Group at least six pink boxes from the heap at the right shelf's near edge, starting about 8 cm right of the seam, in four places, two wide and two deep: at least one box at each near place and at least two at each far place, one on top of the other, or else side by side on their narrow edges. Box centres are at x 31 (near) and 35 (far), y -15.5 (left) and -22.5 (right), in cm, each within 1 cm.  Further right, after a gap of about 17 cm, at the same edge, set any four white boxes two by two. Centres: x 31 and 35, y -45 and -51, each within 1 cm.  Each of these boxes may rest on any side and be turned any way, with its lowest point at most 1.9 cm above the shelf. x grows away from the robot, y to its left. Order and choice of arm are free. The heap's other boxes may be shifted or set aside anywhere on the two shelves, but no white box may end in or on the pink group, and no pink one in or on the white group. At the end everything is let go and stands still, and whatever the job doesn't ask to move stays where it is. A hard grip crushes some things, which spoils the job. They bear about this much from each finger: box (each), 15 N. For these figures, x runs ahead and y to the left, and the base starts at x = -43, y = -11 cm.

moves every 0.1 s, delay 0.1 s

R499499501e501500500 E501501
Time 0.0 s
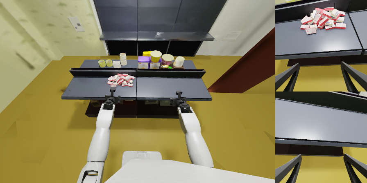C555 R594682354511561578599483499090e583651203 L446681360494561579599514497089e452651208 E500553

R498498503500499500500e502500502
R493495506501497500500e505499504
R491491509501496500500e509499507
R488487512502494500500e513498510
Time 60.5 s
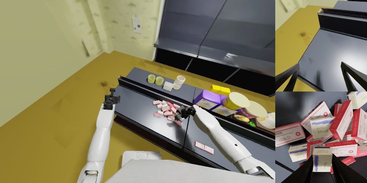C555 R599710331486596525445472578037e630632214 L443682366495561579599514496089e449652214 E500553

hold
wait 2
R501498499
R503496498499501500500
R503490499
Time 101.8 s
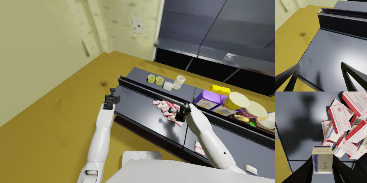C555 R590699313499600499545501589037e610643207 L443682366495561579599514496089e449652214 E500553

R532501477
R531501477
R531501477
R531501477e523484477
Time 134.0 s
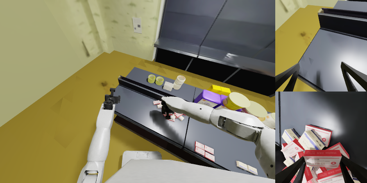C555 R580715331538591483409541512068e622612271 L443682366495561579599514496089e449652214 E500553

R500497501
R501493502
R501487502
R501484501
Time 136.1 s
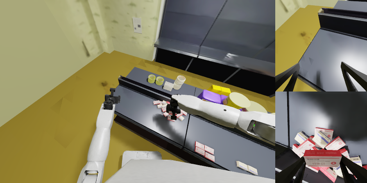C555 R583697325523597491406524523068e642599262 L443682366495561579599514496089e449652214 E500553

R530501471503503501500
R529501471503503502500
R531502470503503501500
R532503470502502501500
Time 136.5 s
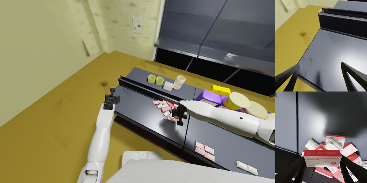C555 R593697315520598495406520528068e652594251 L443682366495561579599514496089e449652214 E500553

R531503470502502501500
R530503470502503501500
R530503470503503501500
R530504469503502501500
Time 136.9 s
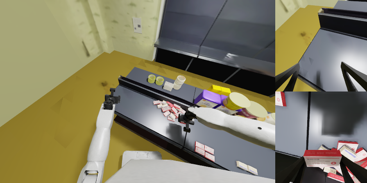C555 R603698305517599499407516532068e660588240 L443682366495561579599514496089e449652214 E500553

R531504469502502501500
R531504469502503501500
R530503470502503500500
R530503470502503500500
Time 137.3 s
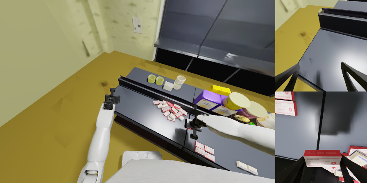C555 R612699294514599503407512535068e666581229 L443682366495561579599514496089e449652214 E500553

R529504470503502501500
R530503470503502501500
R530504469502503501500
R530504470502503501500
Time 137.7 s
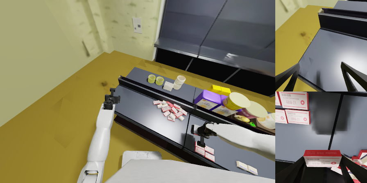C555 R622700283512599507408508538068e669573220 L443682366495561579599514496089e449652214 E500553

R529504470502502501500
R530504470502502501500
R531505470502503500500
R532505470502503500500
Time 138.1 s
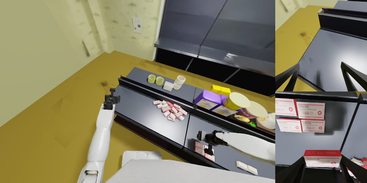C555 R631702273509599511409504542068e672566212 L443682366495561579599514496089e449652214 E500553

R530506470502502500500
R531506470
R530507471500501499500
R526507474500501500500
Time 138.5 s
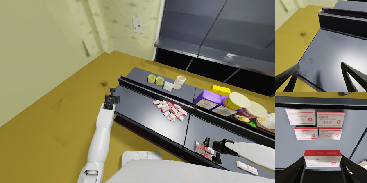C555 R641704262508599514410501544068e673560207 L443682366495561579599514496089e449652214 E500553

R518505482
R513509487
R510512490
R508511492
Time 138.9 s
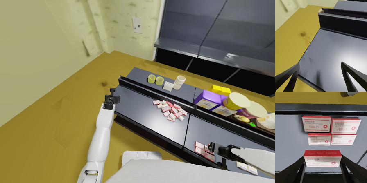C555 R648707256508599514411501545068e673558205 L443682366495561579599514496089e449652214 E500553

R503512494
R500512497
R499511499
R499510498501500501500
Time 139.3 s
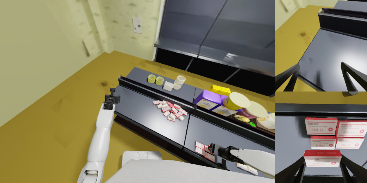C555 R649711255509599514411501545068e673560206 L443682366495561579599514496089e449652214 E500553

R500508498
R501508497
R500509498
R499507498
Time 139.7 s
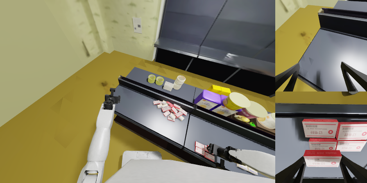C555 R649714255508598515411500545068e672562207 L443682366495561579599514496089e449652214 E500553

R500504497
R500502497
R501501498
R501501498
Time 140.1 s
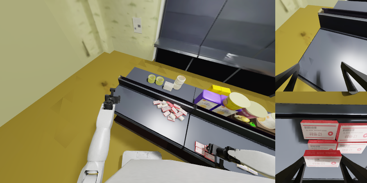C555 R649715255508598515411500545068e672564207 L443682366495561579599514496089e449652214 E500553

R501501498
R500501498
hold
hold
hold
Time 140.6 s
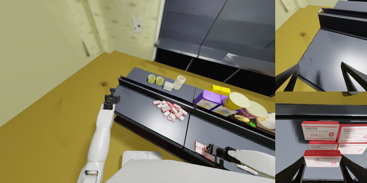C555 R649715254508599515411500545068e672564207 L443682366495561579599514496089e449652214 E500553

hold
R501500499
R501499497
R500498498499500500500
R500498500
R500498502
R500498501
hold
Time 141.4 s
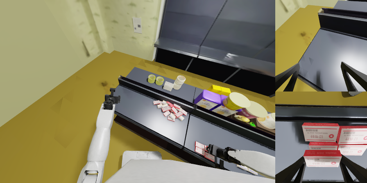C555 R649716253508599514410500545068e672564207 L443682366495561579599514496089e449652214 E500553

hold
hold
hold
hold
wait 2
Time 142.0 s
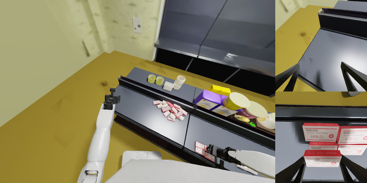C555 R649715253508599514411501545068e672564207 L443682366495561579599514496089e449652214 E500553

hold
R500503500499500500500
R500507499
R499510500
R498512500
R496511500
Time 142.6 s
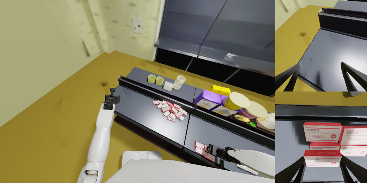C555 R650717254508599514410501544068e672565208 L443682366495561579599514496089e449652214 E500553

R497509498
R498506497500501500511
R499503497500501500511e499504496
R499502498499500500507
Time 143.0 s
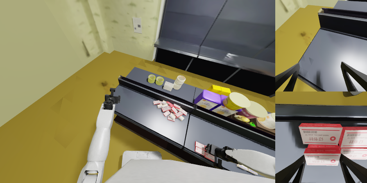C555 R649719254509599514411501545074e672567209 L443682366495561579599514496089e449652214 E500553

R499503494
R499503492
R499502496
R499499501
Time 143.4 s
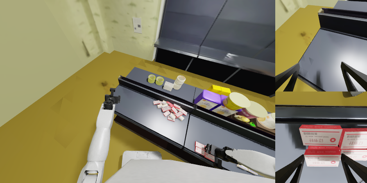C555 R649719253508599513411501545078e672567208 L443682366495561579599514496089e449652214 E500553

R499496504
R499489503
R500484501
R502475501
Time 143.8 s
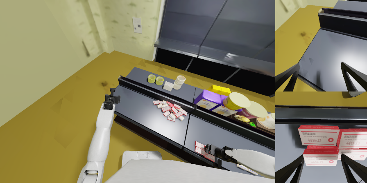C555 R648718253508599513411501545078e672566208 L443682366495561579599514496089e449652214 E500553

R505470502
R504474502
R504481502
R502490501
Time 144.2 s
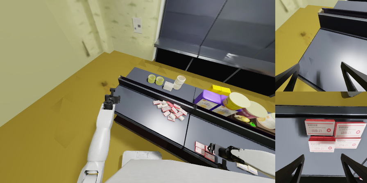C555 R649709254508599513411502545078e673559205 L443682366495561579599514496089e449652214 E500553

R500496501
hold
hold
hold
hold
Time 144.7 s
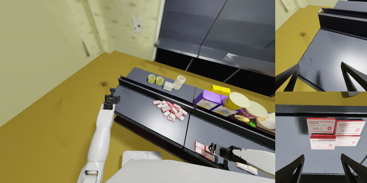C555 R649707254508599513411502545078e673557204 L443682366495561579599514496089e449652214 E500553

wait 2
R497499504501503500500
R493499508501506500500
R487496515501511500500
R480495521501515501500
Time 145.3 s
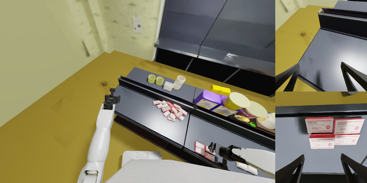C555 R648706255510599512414503551078e673558205 L443682366495561579599514496089e449652214 E500553

R475494526501517502495
R475495525501518502495
R476495525501518501494
R476496524501518501494
